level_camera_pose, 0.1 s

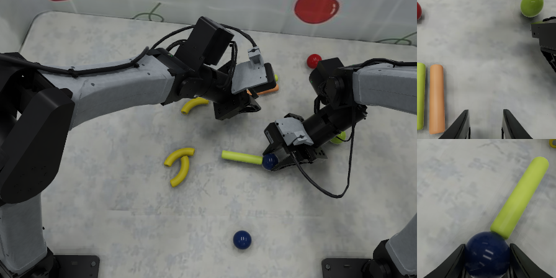R 130 644 242, -68 67 -30, -39 1 92, 34. L 90 604 355, 73 67 10, 12 1 -99, 26. Camera 678, 0 91 41, 100 1 0
R532661310432567470461501592034 L523651339573567510512501401026

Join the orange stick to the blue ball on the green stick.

R533661310433567470461502592023 L521654347568572516523500403026
